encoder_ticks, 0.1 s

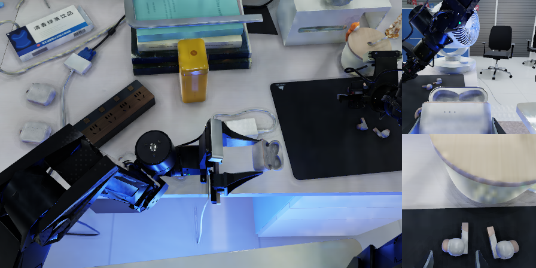R joints -25 99 51 3 -17 -14, 414 -436 33, 70 -2 -72, -4 -100 -1, 35. L joints -47 131 55 86 49 -7, 242 -144 106, -9 -99 11, -100 10 2, 59. Camera 21 -2 688, 43 -7 -90, -11 -99 3
1766,3169,2626,2080,1852,1886,35,1517,3533,2675,3029,2602,1974,59

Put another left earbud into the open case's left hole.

1776,3214,2627,2125,1870,1898,35,1517,3533,2675,3029,2602,1974,19
